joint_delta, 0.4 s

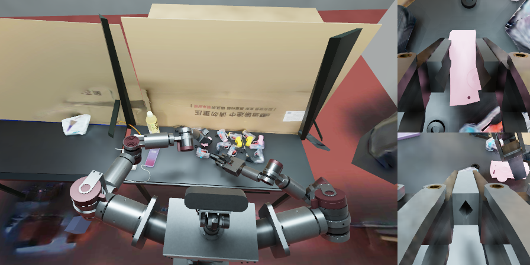R joints 131 -66 -129 -111 34 61 18, 382 -26 97, 53 69 -49, 80 -61 1, 0. L joints 13 89 -2 -61 -59 56 -40, 528 4 33, 37 -36 -86, -69 -73 0, 22. Camera -153 43 1222, 52 2 -85, 6 -100 2

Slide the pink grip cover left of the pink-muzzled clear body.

R485506494500485467502500 L487595526628519515383478
